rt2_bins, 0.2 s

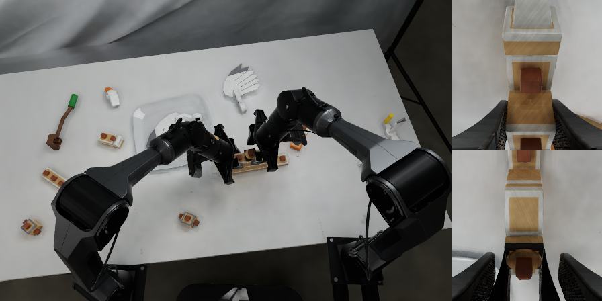R 284 -82 111, -4 38 -93, -100 -5 2, 51. L 284 -36 67, 2 -48 -88, 100 5 -1, 31. Camera -20 -13 840, 40 1 -92, -11 -99 -6

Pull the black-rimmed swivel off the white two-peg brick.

0 128 130 124 128 128 128 122 128 128 128 128 128 128 255
